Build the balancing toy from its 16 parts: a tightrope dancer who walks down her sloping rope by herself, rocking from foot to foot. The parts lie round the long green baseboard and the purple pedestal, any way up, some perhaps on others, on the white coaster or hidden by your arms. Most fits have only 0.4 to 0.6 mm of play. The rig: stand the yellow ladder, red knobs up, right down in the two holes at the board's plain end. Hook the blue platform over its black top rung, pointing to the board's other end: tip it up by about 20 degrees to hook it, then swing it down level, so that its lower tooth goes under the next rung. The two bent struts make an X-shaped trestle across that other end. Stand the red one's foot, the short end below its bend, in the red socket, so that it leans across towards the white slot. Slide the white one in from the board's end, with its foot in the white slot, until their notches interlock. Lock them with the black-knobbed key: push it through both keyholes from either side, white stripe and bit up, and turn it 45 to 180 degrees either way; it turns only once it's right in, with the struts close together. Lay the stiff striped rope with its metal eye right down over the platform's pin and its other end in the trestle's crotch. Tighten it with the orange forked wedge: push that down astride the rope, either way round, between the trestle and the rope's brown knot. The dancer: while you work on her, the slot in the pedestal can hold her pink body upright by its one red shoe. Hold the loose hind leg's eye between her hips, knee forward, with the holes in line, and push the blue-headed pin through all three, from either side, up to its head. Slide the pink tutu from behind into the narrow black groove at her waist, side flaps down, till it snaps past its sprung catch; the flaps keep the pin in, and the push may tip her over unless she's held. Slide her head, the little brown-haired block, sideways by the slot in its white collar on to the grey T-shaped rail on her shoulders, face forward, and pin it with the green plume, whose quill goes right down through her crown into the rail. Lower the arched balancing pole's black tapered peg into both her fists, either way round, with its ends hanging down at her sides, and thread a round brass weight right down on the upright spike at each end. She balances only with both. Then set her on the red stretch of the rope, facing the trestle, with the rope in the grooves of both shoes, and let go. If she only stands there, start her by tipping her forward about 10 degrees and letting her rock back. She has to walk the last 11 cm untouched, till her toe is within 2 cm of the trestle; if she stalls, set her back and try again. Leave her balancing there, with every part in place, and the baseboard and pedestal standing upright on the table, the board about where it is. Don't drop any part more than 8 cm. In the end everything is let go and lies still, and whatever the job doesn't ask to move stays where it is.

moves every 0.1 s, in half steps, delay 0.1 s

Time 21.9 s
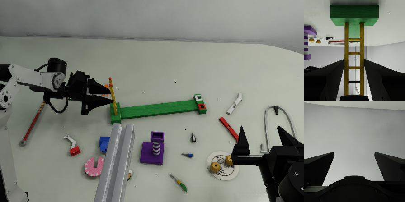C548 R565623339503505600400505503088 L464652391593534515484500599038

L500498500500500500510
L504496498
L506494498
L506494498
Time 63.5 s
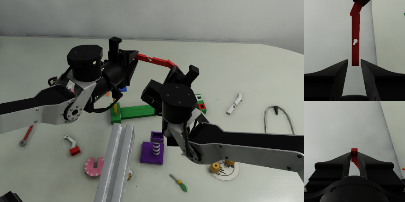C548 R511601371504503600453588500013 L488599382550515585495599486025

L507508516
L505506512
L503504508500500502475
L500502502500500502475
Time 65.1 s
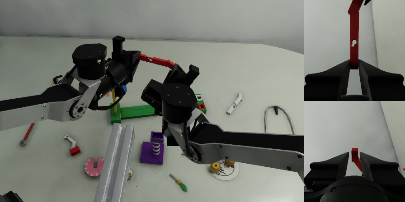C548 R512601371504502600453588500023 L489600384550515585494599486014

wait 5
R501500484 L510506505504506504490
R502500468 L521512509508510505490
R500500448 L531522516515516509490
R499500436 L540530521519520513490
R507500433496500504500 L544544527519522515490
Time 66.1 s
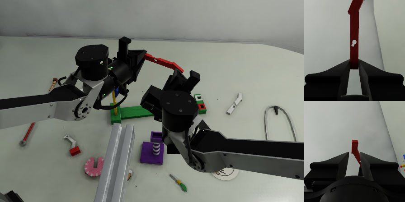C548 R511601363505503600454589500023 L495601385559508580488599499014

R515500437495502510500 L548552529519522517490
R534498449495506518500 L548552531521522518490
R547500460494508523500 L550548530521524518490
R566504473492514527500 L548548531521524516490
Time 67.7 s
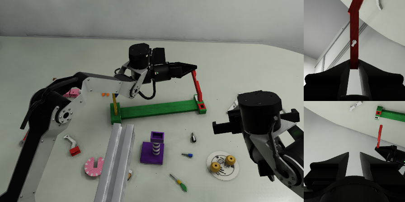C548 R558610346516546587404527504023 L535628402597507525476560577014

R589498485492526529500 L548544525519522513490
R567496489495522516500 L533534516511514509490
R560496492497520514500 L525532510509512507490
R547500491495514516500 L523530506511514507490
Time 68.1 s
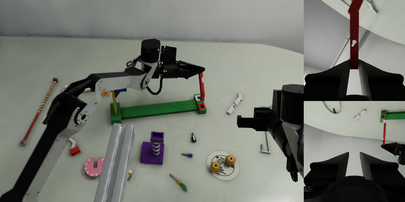C548 R568611344517553583401511513023 L542634406598512515481549585014

R549500490495514512500 L523526506508512505490
R536500493496512506500 L514520505504506504490
R530500496498510506500 L512522501502506502490
R524500496499506508500 L512522499502506502490
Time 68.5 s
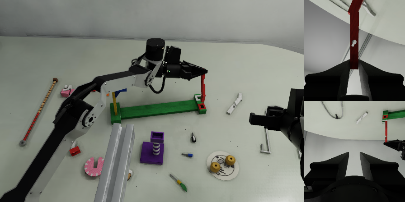C548 R574611343517556581402504518023 L544637407598514510485545588014

R526500494498508506500 L510522499504506504490
R526500494498508506500 L510520497502504504490
R516500497498506504500 L508518497
R512498499 L506518496502502500490
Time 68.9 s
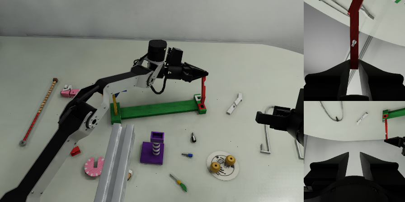C548 R577611342516558580402500520023 L546640408598516508485543589014

R506498500 L504518496
R504500500 L504512496
R504500500 L504508496
R504500500 L504504496
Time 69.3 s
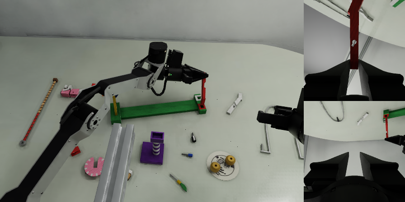C548 R577611342516558580402500520023 L546642408598516508486543589014

R504500500 L502504496
L502504496
L502502496
L502502496
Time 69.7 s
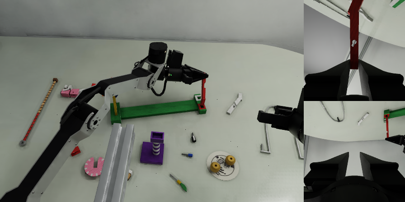C548 R577611342517558580402500521023 L546642408598516508486542589014

hold
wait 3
L498504502
L496508504
L496512504
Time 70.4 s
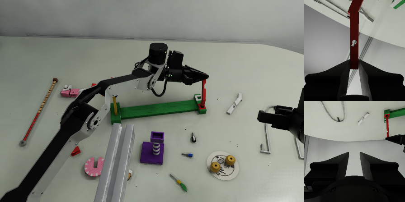C548 R578611342517558580402500521023 L546642407599515508487542590014

L494512504
L494508502
L494504502
L496504506
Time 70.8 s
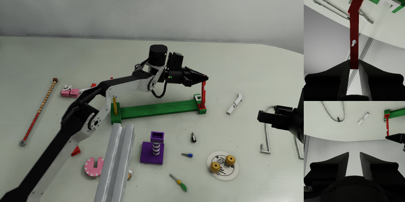C548 R578611342517558580402500521023 L546644407599516507487542590014

L499502508
L500502504
L504504500
L500504498
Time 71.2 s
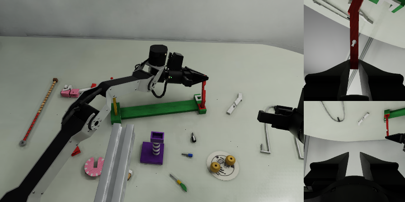C548 R578611342517558580402500521023 L546644407599515507487542590014

L496504496
L492504501
L490504505
L493502509
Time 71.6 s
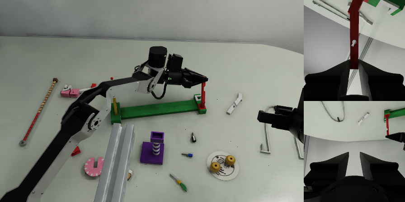C548 R578611342517558580402500521023 L546645407599515508487541590014

L497504510
L500504506
L504502504
L502504500
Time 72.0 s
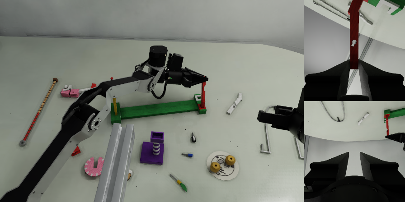C548 R578611342517558580402500521023 L546645407599515507487542590014

L500502498
L496502500
L492504501
L492502505
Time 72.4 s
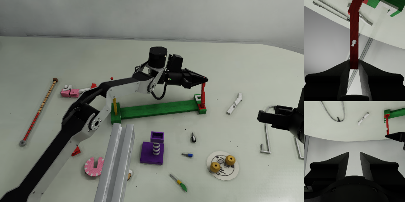C548 R578611342517558580402500521023 L546645407599515507487541590014

L493504509
L499504508
L503504508
L502500504
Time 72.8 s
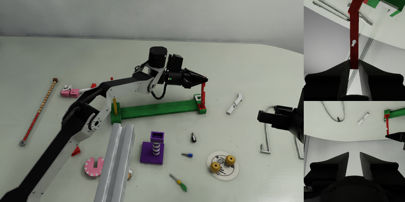C548 R578611342517558580402500521023 L546645407599516507487542590014

L500502500
hold
hold
hold
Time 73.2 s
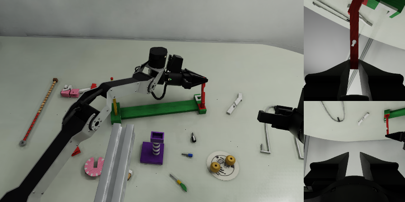C548 R578611342517558580402500521023 L546646407599515507487542590014

hold
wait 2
L496506502498498500490
L494512504
L496512504
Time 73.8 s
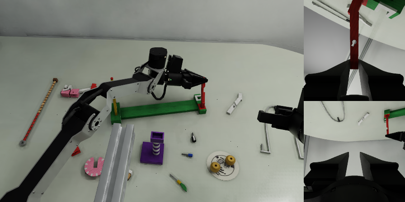C548 R578611342517558580402500521023 L546646407599515508486542590014

L498512502
L502512500498502500490
L502516498
L500518500
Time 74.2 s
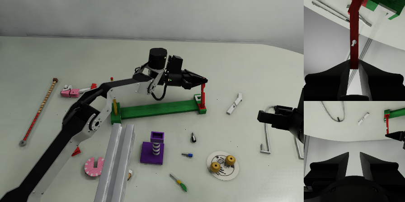C548 R578611342517558580402500521023 L546647407599515508486542590014

L496518502
L494518504
L494518504
L496514502
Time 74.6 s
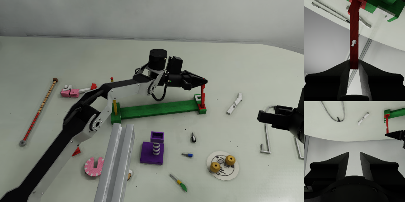C548 R578611342517558580402500521023 L546648407599515507487543590014

L496510502
L496510502
L496508502
L496508502
L498508502
L498506502
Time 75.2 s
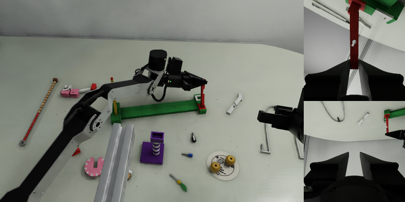C548 R578611342517558580402500521023 L546649407599515507487543590014

L498506502
L498506502
L498506502
L498506500
L498506500
L498506500
L498506500
L498504500
L498504500
L498504500
L498504500
L500504500
L500504500
L500504500
hold
L500504500
L500500500500500500514
L500494500500500498512
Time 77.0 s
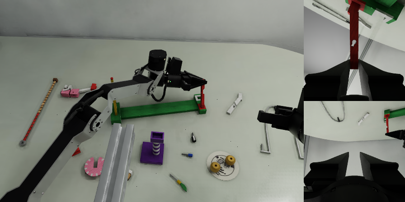C548 R578611342517558580402500521023 L546649407599515507487543589015

L502494500500500498509
L506476500506502496500
L508468499508502495500
L508468499508502495500
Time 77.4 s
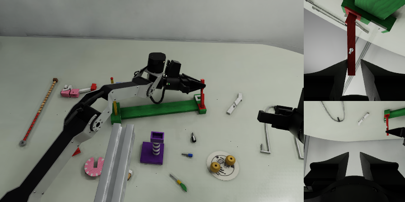C548 R578611342517558580402500521023 L545653407598517507486545588024

L508468499506502496500
L508468499506502496500
L506470500506500496500
L506480500506500496500
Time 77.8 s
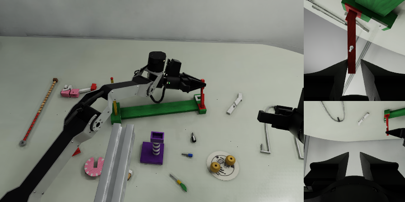C548 R578611342517558580402500521023 L545651408598516507487544589024

L504486498
L504492498
L502494498
L502496498
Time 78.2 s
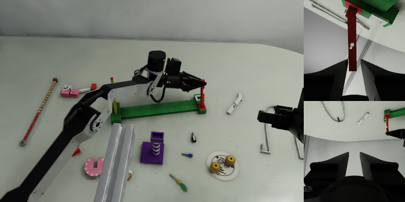C548 R578611342517558580402500521023 L545650408599515507487543589024

L502496498
hold
hold
hold
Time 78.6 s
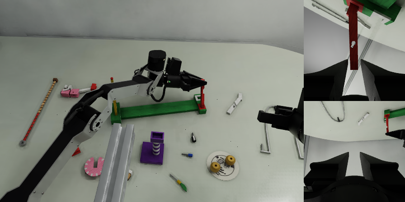C548 R578611342517558580402500521023 L545649407599515507487543590024

hold
R499518516498502500500 L500492504
R498534534498506500500 L499480510
R492554549494508502500 L493466517500498500500
R486566553492508503500 L486458523502494500500
R485560545492504501500 L484460523502494500500
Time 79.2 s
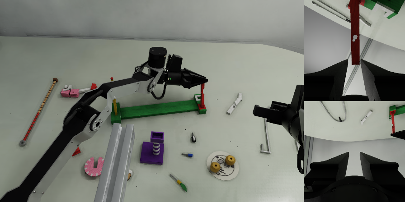C548 R579617350524557578405499530023 L545645408599515507487543589024

R483562543492504501500 L474454530502492502500
R485564547494510502500 L466452533500488504500
R484570551492510503500 L460446535502486502500
R484556533492504501500 L470456526502490500500
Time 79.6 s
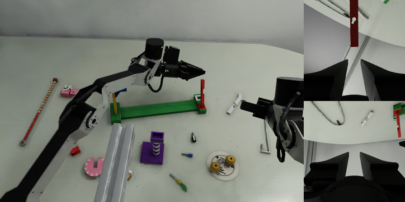C548 R577626359529559576407498537023 L541637413598516512482543589024

R487556535492504501500 L462460525502488502500
R489556543496508500500 L452458528500486506500
R488566551494510500500 L442450530500482506500
R489552535492506501500 L456452525502486502500
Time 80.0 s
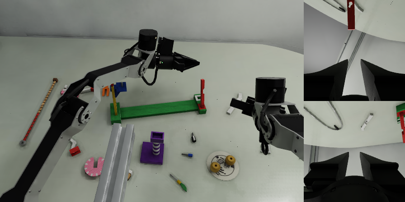C548 R576635367533560573410498543023 L535631417596519520473542587024

R489550535494504500500 L453452519502488502500
R489552545498508500500 L445456520500484506500
R488562553496510500500 L433452523498480506500
R489552535492506501500 L449456518500486502500
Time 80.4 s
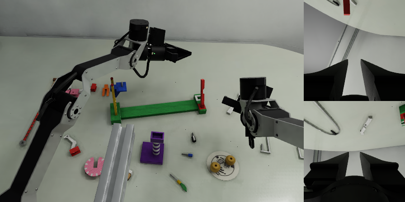C548 R574644375537561570413498549023 L527623419593522528465541584024

R489550537494506500505 L447454512502486504500
R491552545496510500505 L439460510500484506500
R488562553496510500500 L431454511500482506500
R489552537494506500500 L445458512502486504500
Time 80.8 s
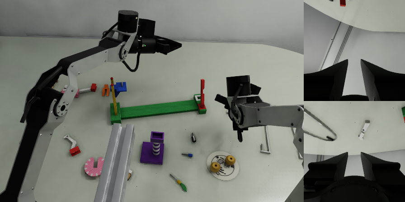C548 R573653383541563566416498554027 L517617421590525537456540581024

R490548533496506500500 L442458506502486504500
R493548537498508500500 L434462501500482506500
R489552543498508500500 L424458500500480506500
R492542527496506500500 L444462500502486504500
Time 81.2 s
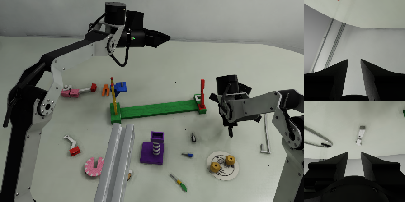C548 R572661390545564563419498559027 L507610421585528545447538576024

R491534521496504500500 L442462496502486504500
R494530523498504500500 L433468493498484506500
R494532527498506500500 L421466490499480508500
R495526514 L441468494502486506500
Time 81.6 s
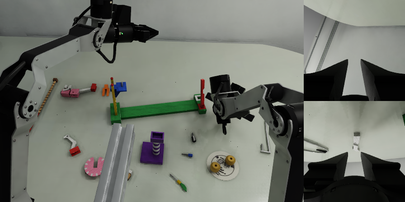C548 R571666394547565560422498562027 L497605419579531553439536570024

R496514506 L443468488502486504500
R496504500 L435474483500484506500
L422474478499480508500
L443474486500486504500
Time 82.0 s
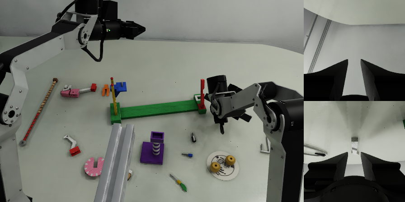C548 R571668395547566559422499563027 L486601416572534560431533564024

L443472482502486504500
L434480475501484508500
L421482468499482508500
L444478478500486504500
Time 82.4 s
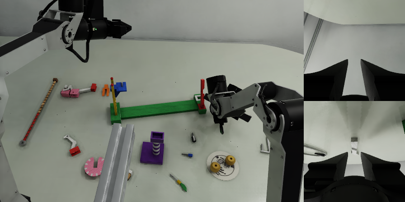C548 R571668395547566559422500563027 L476598412566537566424531558024

L444480476500486506500
L436488469499484508500
L425490461499480508500
L446486474500486504500
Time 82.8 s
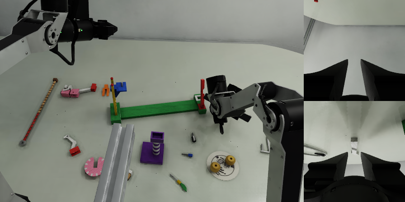C548 R571668395547566559422500563027 L466596407557540571418528550024

L448488468500488506500
L439496462499484508500
L428498453499480508500
L450492468500486506500
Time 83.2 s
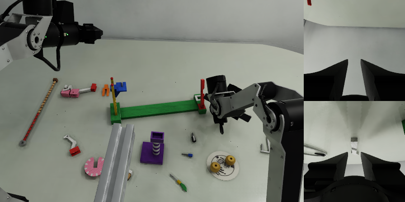C548 R571668395547566559422500563027 L456596400549543576413525542024

L449494466500488506500
L443502458499484508500
L432508449497480508500
L453500463500488506500
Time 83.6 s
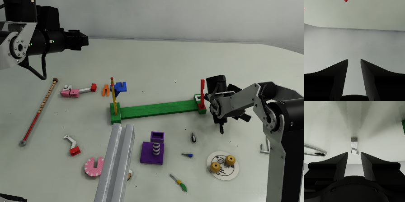C548 R571668395547566559422500563027 L447596393540547579408521534024

L455500461500488506500
L446510454499484508500
L438514444497480508500
L457506461498486506500
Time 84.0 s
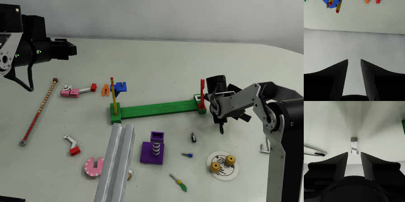C548 R571668395547566559422500563027 L439598385530549582405517525024

L459506459500488506500
L452516451499486508500
L443524440497482508500
L459512459498486506500
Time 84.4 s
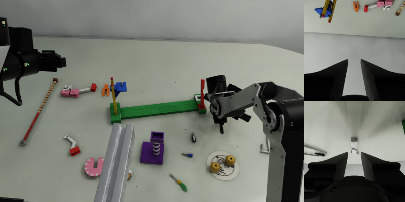C548 R571668395547566559422500563028 L431602376521552583402513517024

L463514459498486506500
L456522451497484508500
L452530441495482510500
L465516458498488506500
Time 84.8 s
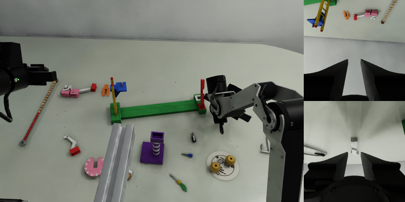C548 R571668395547566559422500563028 L424606368511555583401508507024

L471514464500490506500
L469520464498488506500
L471524462496488506500
L476518468498490504500
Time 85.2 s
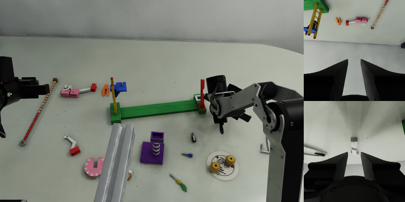C548 R571668395547566559422500563028 L419609361504556583400505501024

L482510479498494504500
L485508483498494504500
L485510485498494502500
L487512485498494502500
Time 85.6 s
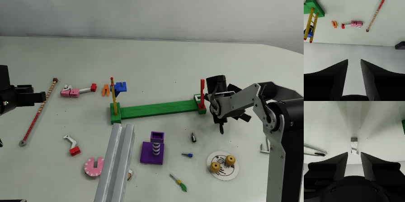C548 R571668395547566559422500563028 L417611358500556583400503498024

L487510485498494502500
L487510485498496502500
L487510487498496502500
L489510487498494502500
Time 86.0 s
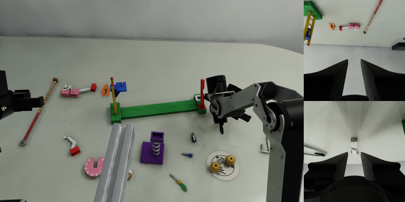C548 R571668395547566559422500563028 L415613356497557582400502496024

L493506492
L496502496
hold
hold
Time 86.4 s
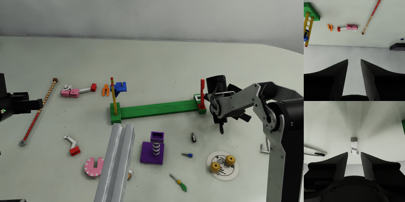C548 R571668395547566559422500563028 L415613355496557582400501494024

hold
hold
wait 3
R502510500
R502520500
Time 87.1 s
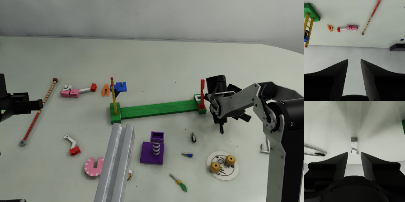C548 R571668395547565559422499563028 L415614355496557582400501494024

R502518500
R502522496
R502520498
R502522496
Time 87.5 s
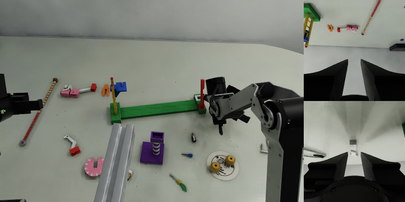C548 R571671396547565560422499563028 L415614355496557582400501494024

R502522496
R502520496
R502520496
R502516496
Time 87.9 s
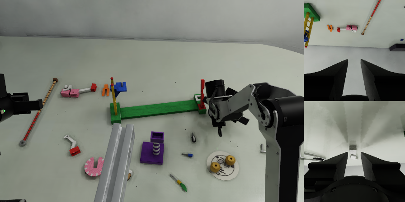C548 R571674396547565560422499563028 L415614355496557582400501494024

R502512494500500500473
R502508496500500500473
R502506496498500500486
R502506496498500500488
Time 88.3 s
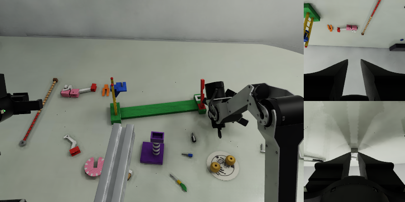C548 R571674396547565560422498563014 L415614355496557582400501494024

R502504496500500500488
R502504496500500500488
R502504496
R502504498
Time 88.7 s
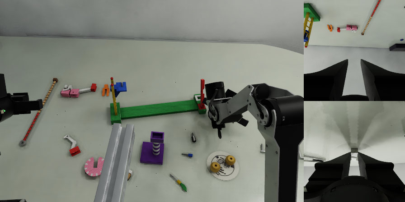C548 R571674396547565560422498563014 L415614355496557582400501494024

R500504498
R500504498
R500504498
R500504498
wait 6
R500488500
R500472502
